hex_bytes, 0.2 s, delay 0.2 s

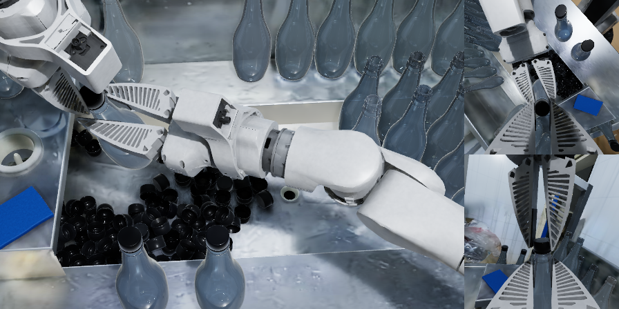R -176 641 540, -92 12 37, 31 -32 89, 34. L -171 588 519, 11 95 31, -58 31 -75, 28. Camera 981, 0 81 59, 100 0 0

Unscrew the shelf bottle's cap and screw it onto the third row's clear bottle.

7FA7F6805807800807FFF7F48017C67FB7F15ABD0F
